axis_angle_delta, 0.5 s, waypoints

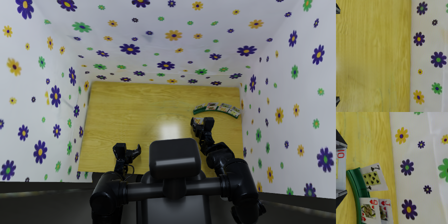R 362 -177 111, 82 6 -57, -5 -98 -17, 62. L 244 223 149, 79 -11 -60, -12 -99 2, 107. Camera 20 12 1395, 30 -1 -95, -7 -100 -1

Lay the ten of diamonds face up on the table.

right position: -4.6 1.4 -0.6; rotation: 0.01 1.00 -0.02 28.9; gripper: 5.7
